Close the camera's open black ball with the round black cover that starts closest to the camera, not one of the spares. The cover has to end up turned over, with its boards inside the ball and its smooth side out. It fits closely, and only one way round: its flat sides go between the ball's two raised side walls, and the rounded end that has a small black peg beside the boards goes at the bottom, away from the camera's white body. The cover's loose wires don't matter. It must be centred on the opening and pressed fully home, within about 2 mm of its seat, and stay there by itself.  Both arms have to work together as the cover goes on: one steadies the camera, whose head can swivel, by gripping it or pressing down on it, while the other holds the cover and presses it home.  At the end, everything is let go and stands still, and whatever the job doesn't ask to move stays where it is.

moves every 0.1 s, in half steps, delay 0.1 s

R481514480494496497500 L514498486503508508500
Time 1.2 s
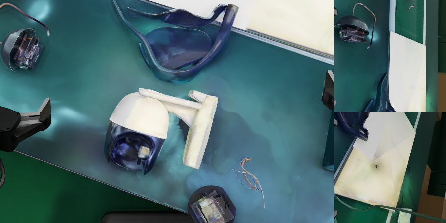C578 R571663300490556582599499513107e584659184 L433694300524556580596501470107e441656175

R465530460485492496500 L529496472504516516500
R456536451481490496500 L536500463502518518500e452462453
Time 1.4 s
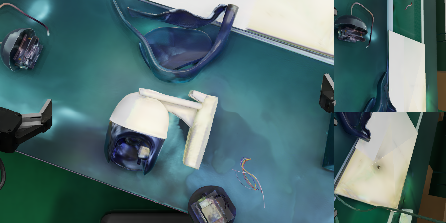C578 R567666295489561578599498516107e584659183 L436694298525556579594508466107e439654171

R456536451483492494500 L536500463504518516500e440456455
R454536449483490494500e507496491 L537502459502522518500
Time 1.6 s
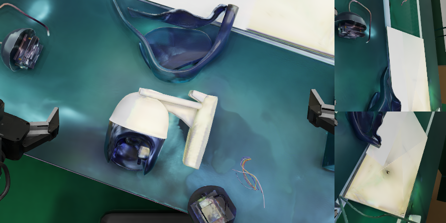C578 R564669292488565575598497518107e584658182 L438693296526555579591512462107e435651168

R454536449481490496500e515494490 L537504459502520518500
R460534452483492494500 L538500461504518518500
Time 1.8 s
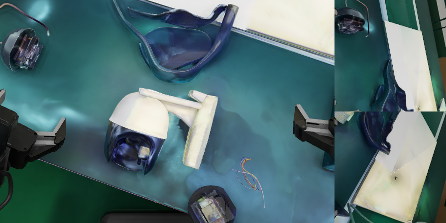C578 R558673286486570570597497522107e586658181 L443693291528556578587520454107e431647164

R466538452481492492500 L540500461504518518500e460460473
R462540450479490494500 L538500461502520516500e457460477
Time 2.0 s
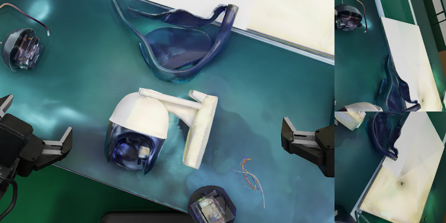C578 R554676282485573566597497525107e589657182 L445693289528556578584525451107e428644162

R468540453481492492500 L538500461502522516500
R464540454481492492500 L538498461504520518500
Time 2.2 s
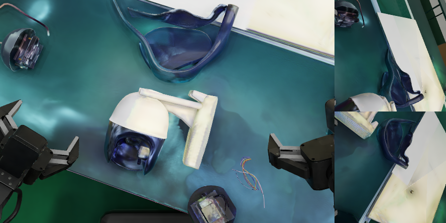C578 R551679277486578561596496527107e591657184 L449692285531557576578531445107e425640160

R456538453481490494500e516500516 L538498461504518518500
R458538455483490494500e512500515 L540500461502518516500
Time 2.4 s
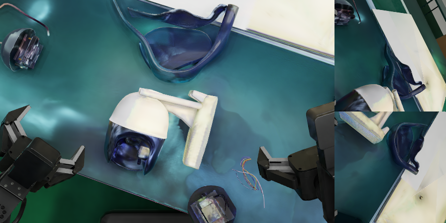C578 R547683272486582555595496530107e593657185 L452692282531558575572537441107e423637158

R458538453483490494500 L540498461504520516500
R456536451481490496500 L538498463504520516500
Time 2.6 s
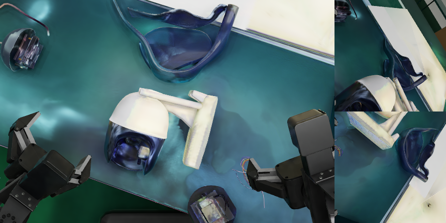C578 R543687267487586550594495534107e592657186 L456692279533559574566542438107e421634157

R454534453481490496500e504504516 L538500463504518516500
R454536453483490496500e517500520 L538496463504518518500
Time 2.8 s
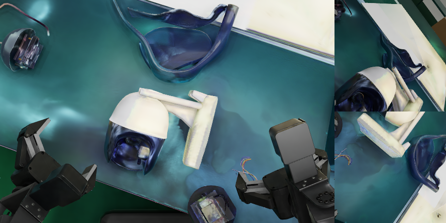C578 R539690263486589544593497536107e592658187 L459691275534559573559547434107e419632156

R456538451483490494500 L538496461504518516500
R456536451481490494500 L538498461502520516500
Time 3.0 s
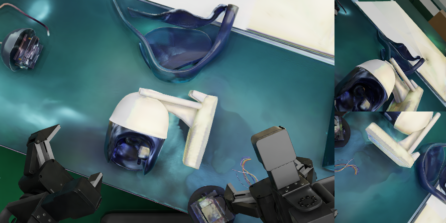C578 R534694258487591538592497539107e595658190 L463691272534560572552552432107e417629155

R456536451481490496500 L538498463502520516500
R471536457487488492500e586470610 L536498465504518514500
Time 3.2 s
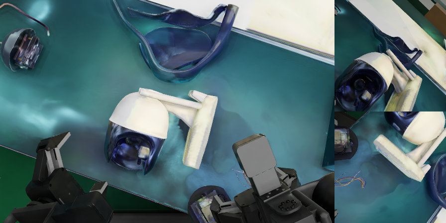C578 R530697253487594532591499541107e601656197 L466690269536562570543556429107e415627155

R478522470491492495500e551478585 L525500477501510508500
R485518480493492495500 L520500479501508508500
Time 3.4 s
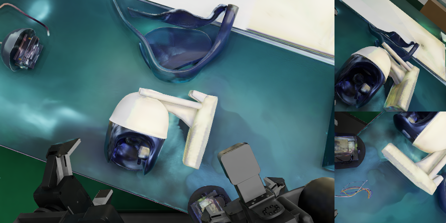C578 R526700249487595527590499544107e607654207 L469690266536562569537558428107e414626155

R481516480492494497500 L518498482503510508500
R483516480493494495500e509488561 L518498482501510506500
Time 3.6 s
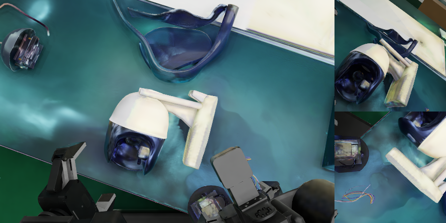C578 R524702246488596523589500546107e609652213 L471690264537563569533560427107e413625155

R488514485496494497500e508488553 L516498486501508506500
R491512489498494496500e500494534 L513498488501506506500
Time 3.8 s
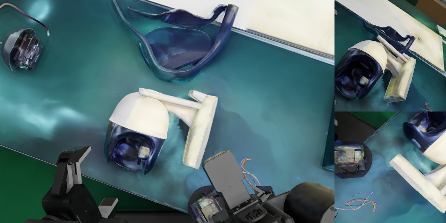C578 R523703245488597522588500547107e609652216 L472690263537563568531561427107e413624155

R491510491 L511500489
R491506491496498498500 L509500491500504504500
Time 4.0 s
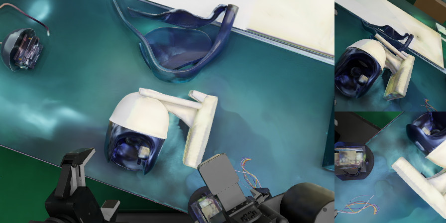C578 R522704243489597521588500548107e609651219 L473690262537564568528562427107e412624155

R491506493 L507500491
R493506495498498498500 L507500491500504502500
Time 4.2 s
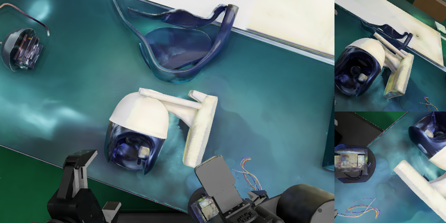C578 R522704243489597519588500548107e608651220 L473690262537564568527562427107e412624155

R493508491 L507500491500504504500
R493504495 L507500495
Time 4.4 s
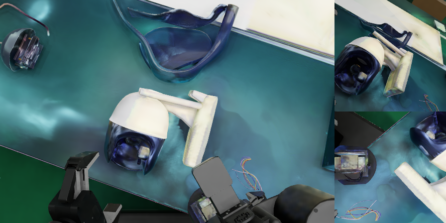C578 R521705242489598519587500549107e608651221 L474690261537564567525563427107e412624155

R496502498e500496518 L506500497
Re502494518
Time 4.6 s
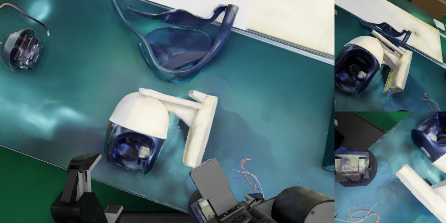C578 R520705242489598519587500549107e608651222 L474690260537564567525563426107e412624155

hold
hold
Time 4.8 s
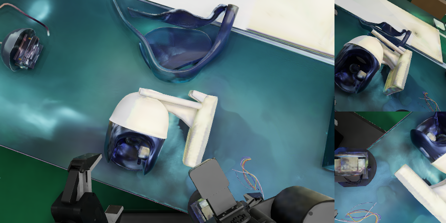C578 R520705242489598519587500549107e608651223 L474690260537564567525563426107e412624155

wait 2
R498530502498498498500
R495558507
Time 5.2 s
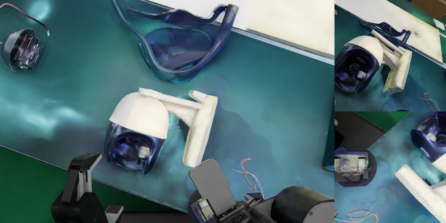C578 R520709242489598518587500549107e608651223 L474690261537564567525563426107e412624155

R497542506
R498536502
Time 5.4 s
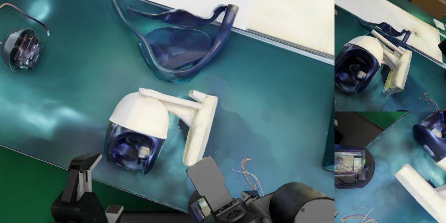C578 R520713243490598518587500549107e607651223 L474690261537564567525563426107e412624155

R494542501498500500500
R498540498
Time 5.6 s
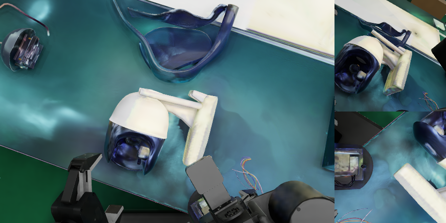C578 R520717244490598518587500549107e606652223 L474690261537564567525563426107e412624155

R498532496
R498528498
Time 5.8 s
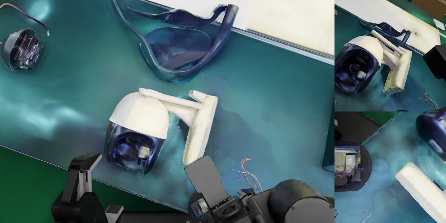C578 R520720244490598517587500549107e606652223 L474690261537564567525563426107e412624155

R498526496
R498520496
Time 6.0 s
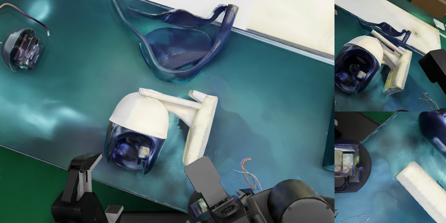C578 R520723244490598517587500549107e605652223 L474690261537564567525563426107e412624155

R498512496
R498510498
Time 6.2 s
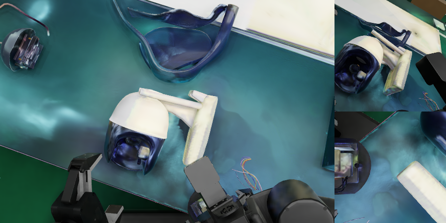C578 R520724244490598517587500549107e605652223 L474690261537564567525563426107e412624155

R496512498
R498514498
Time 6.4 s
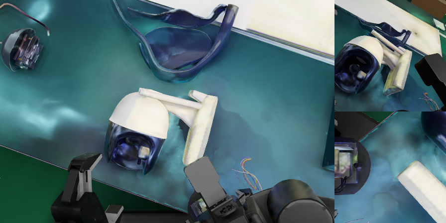C578 R520725244490598517587500549107e605653223 L474690261537564567525563426107e412624155

R498514496
R498512496
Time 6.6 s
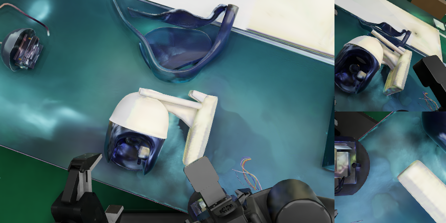C578 R520726244490598517587500549107e605653223 L474690261537564567525563426107e412624155

R498506496500498500460
R498502496500500500460
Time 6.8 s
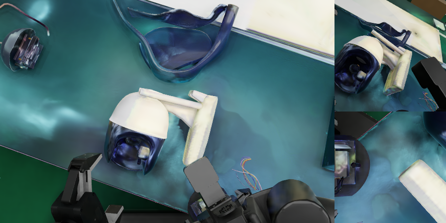C578 R520727244490598517587500549091e605653222 L474690261537564567525563426107e412624155

R498502498500500500460
R498500498500500500460
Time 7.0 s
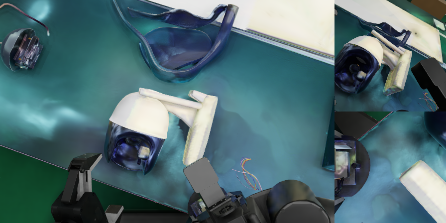C578 R520727243490598517587500549070e605653222 L474690261537564567525563426107e412624155

R498500498500500500460
R498500498500500500460
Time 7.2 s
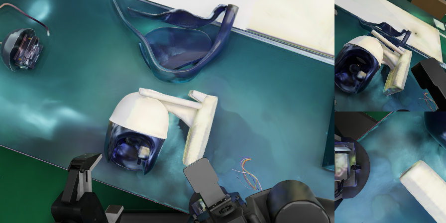C578 R519727243490598517587500549070e605653222 L474690261537564567525563426107e412624155

R498500498500500500460
R500500500
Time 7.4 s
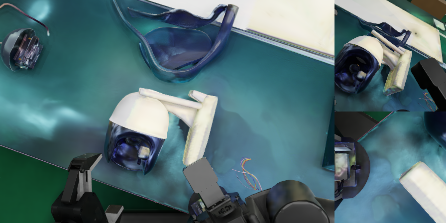C578 R519727243490598517587500550070e605653222 L474690261537564567525563426107e412624155

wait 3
R500470500493504505490 L504498500514504502500
R500440498485508508490 L508494497529508507500
R501452508493506505490 L505504489519506506500
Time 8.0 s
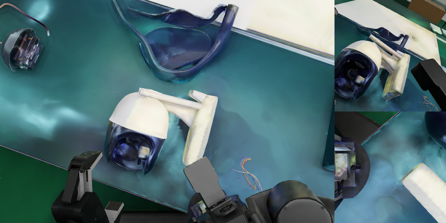C578 R519721242488599511588506546070e606652223 L475688261537556574521572434107e411622154

R496458515491508507490 L507504489519506506500
R491452511483512510490 L509498495529510509500
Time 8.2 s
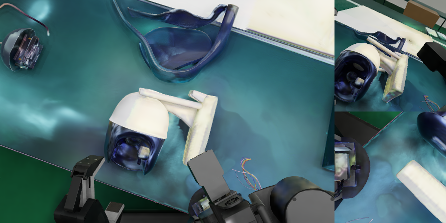C578 R518717242485599505589511543070e607651224 L476687261538550578518579441107e411622154

R489444522481516512490 L513502488531512510500
R487446522481514510490 L511502489533510510500
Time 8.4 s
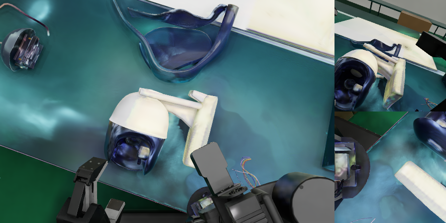C578 R517713243482598500591517539070e607651225 L477687261539544581514584448107e411622154

R485452524481514510490 L513500490533510508500
R479456527479516513490e505484538 L511500493533510508500
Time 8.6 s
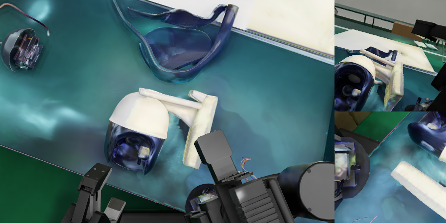C578 R515707244477597491592525531070e607650227 L478686260541532586508592462107e411623155

R477462527479516513490e505482542 L511498495533510508500
R479466529479516511490 L511500495533510510500
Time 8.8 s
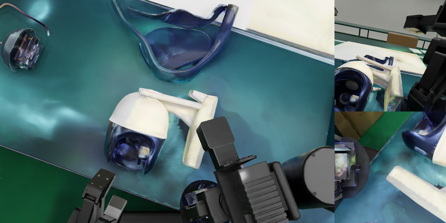C578 R513703246472595485592531523070e608648231 L479686259543522587504596474107e412624155

R477468527477516513490 L512498497535510510500
R473466529477516513490 L512498497535510508500
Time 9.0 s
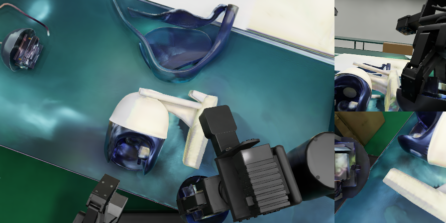C578 R510700248467592478592537515070e607648233 L480685259546512588500599487107e413626156

R475466527477516513490e500484534 L510498497535510508500
R473466527477516513490e502480536 L510498497533510510500
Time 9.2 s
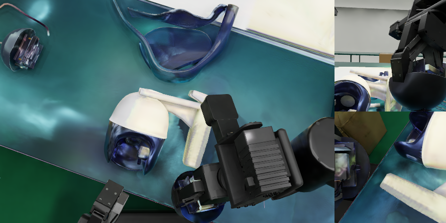C578 R508697249462589473591541508070e607647235 L481684259548504587497600497107e413628157

R479468529479516511490 L510498497533508510500
R477468527479516513490 L510496497535508508500
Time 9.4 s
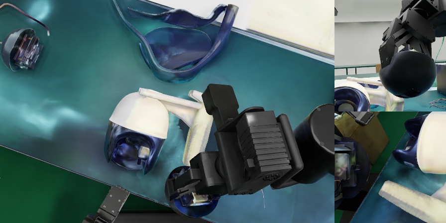C578 R506694251458585468590544499070e607646237 L482683258551495586494599510107e415631158

R473466525478516515490 L510498499535510508500
R473466525477516513490e496492521 L510498499535510510500
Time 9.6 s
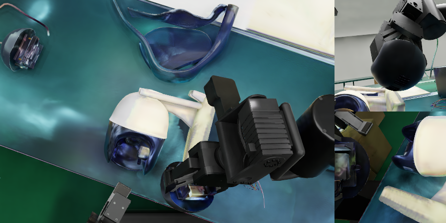C578 R503691253452580464587549490070e606646238 L484683257555485582492597523107e416634159

R473464525477516513490e496492521 L510496499535508510500
R477466525477516513490 L510496499535508508500
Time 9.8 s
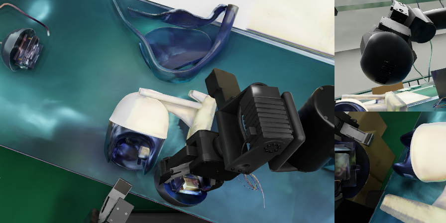C578 R500687255446574460584551481070e606645240 L485682257558477578489593536107e418637161

R477470523479516511490 L510498499533508508500
R478472521483512510490 L508498501527506507500
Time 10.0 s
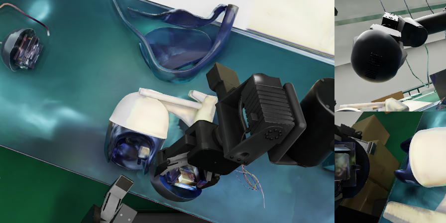C578 R498685257441569457581552472070e605645241 L486681256562469573488587547107e420639163

R482476514485510510490 L506498501521506506500
R491486509491506505490 L502500502512504503500
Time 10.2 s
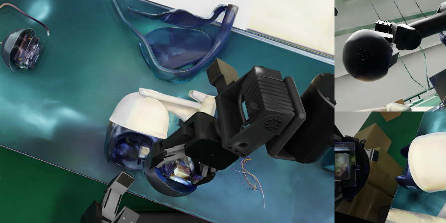C578 R496682259437564456578553466070e604645241 L487681256564464568487582555107e421642165

R493490507493504505490 L502500502510502503500
R491488507493506505490 L504500498510502503500
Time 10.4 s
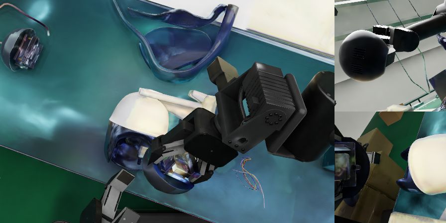C578 R496681259436562455577553464070e604646241 L487681256565463567487581557107e421643165

R489486507493506505490 L504500498510502503500
R489486507493506505490e489514489 L502500500510502503500
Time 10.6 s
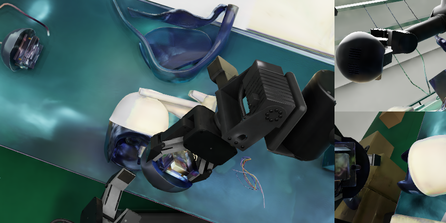C578 R495680260434560455575553461070e603646240 L487681256566461565487578561107e422643166

R489488507493504505490e486514488 L502500500510504503500
R491488507491506505490 L504500500512504503500
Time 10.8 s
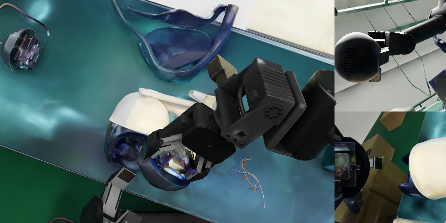C578 R494679261433558454574553459070e602647240 L487681256567459562487576564107e422644167

R495490505495504505490 L502500500508502503500
R496494502
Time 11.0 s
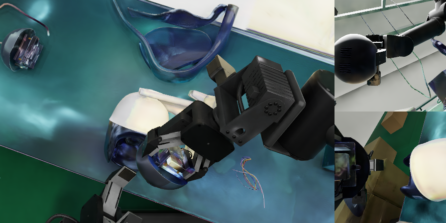C578 R494679261431556454573553456070e602648239 L488680256568458560486573567107e423645168

R498498500
hold
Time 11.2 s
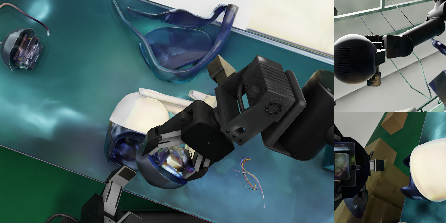C578 R493678261431556454572553456070e602648239 L488680256568458560486573567107e423645168

hold
R498496502
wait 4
L516492516
L530484529
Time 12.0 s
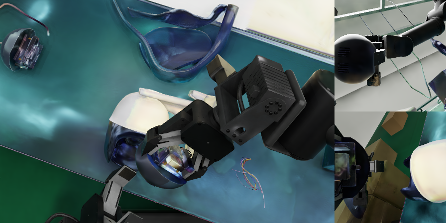C578 R493678261431555454572553456070e601648239 L488681257568459561485574566107e423646168

L531480526
L527482521500500496500
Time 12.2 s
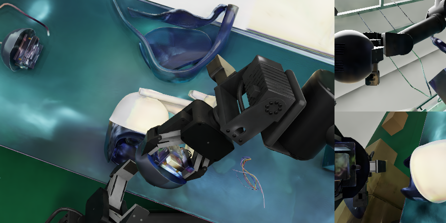C578 R493678261431555454572554456070e601648239 L491679260568459560486573567107e424646169

L524486519
L522486517
